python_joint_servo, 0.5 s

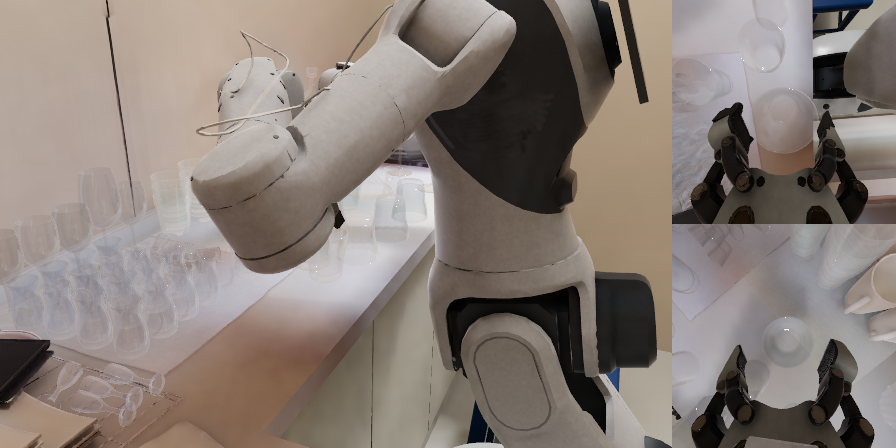R joints -55 -44 69 -92 -32 -33 63, 505 -244 121, 42 52 -75, 77 -64 -1, 103. L joints 49 -33 -43 -133 20 -33 -72, 247 95 161, -5 -49 -87, -100 7 1, 93. Camera -185 946 509, 39 -85 -35, -91 -41 -1
right.servo_j([-0.967, -0.760, 1.203, -1.607, -0.559, -0.572, 1.097])
right.gripper.move(0.103)
left.servo_j([0.849, -0.576, -0.745, -2.317, 0.345, -0.571, -1.254])
left.gripper.move(0.093)

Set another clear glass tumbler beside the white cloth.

right.servo_j([-1.138, -0.605, 1.312, -1.787, -0.474, -0.502, 1.103])
right.gripper.move(0.095)
left.servo_j([0.592, -0.749, -0.653, -2.205, 0.257, -0.378, -1.353])
left.gripper.move(0.062)
